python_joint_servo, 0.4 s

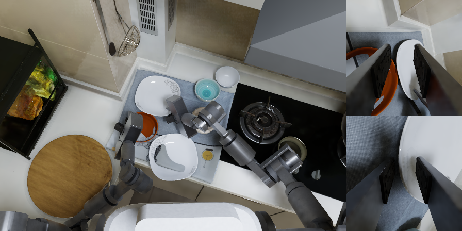R joints 141 -94 -135 -73 23 76 -72, 562 7 34, 52 31 -79, 69 39 61, 25. L joints -86 -99 156 -116 59 89 -113, 497 174 129, 84 6 -54, 51 -43 75, 25. Camera 12 32 1244, 40 -3 -92, -2 -100 2
right.servo_j([2.456, -1.640, -2.356, -1.267, 0.395, 1.319, -1.265])
right.gripper.move(0.025)
left.servo_j([-1.498, -1.729, 2.715, -2.019, 1.028, 1.552, -1.972])
left.gripper.move(0.025)

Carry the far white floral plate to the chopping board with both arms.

right.servo_j([2.458, -1.647, -2.358, -1.262, 0.392, 1.303, -1.275])
right.gripper.move(0.000)
left.servo_j([-1.503, -1.733, 2.714, -2.024, 1.022, 1.560, -1.963])
